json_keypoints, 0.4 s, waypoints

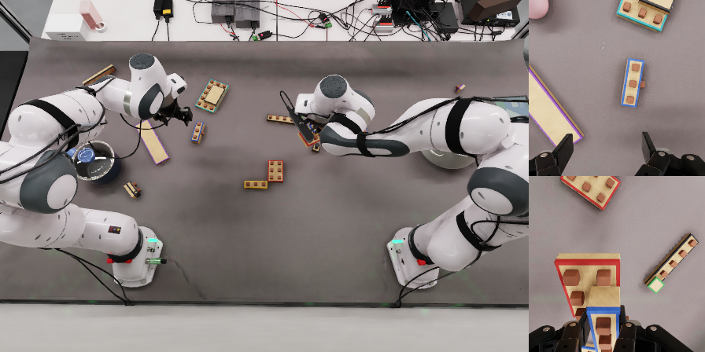R 411 -149 193, 20 -1 -98, 82 54 16, 32. L 438 377 174, 0 0 -100, -3 -100 0, 76. Camera -154 26 1214, 34 1 -94, 1 -100 -1
{"right": {"points": [387.5, -147.8, 311.0, 389.6, -163.4, 189.3, 432.5, -135.0, 197.5]}, "left": {"points": [438.1, 377.0, 294.1, 436.7, 328.7, 174.3, 439.1, 424.4, 173.9]}}

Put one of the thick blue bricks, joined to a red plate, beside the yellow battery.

{"right": {"points": [391.9, -142.0, 308.1, 405.7, -148.7, 188.6, 422.1, -137.7, 191.6]}, "left": {"points": [438.6, 377.7, 294.1, 436.8, 329.3, 174.4, 438.4, 424.6, 173.8]}}
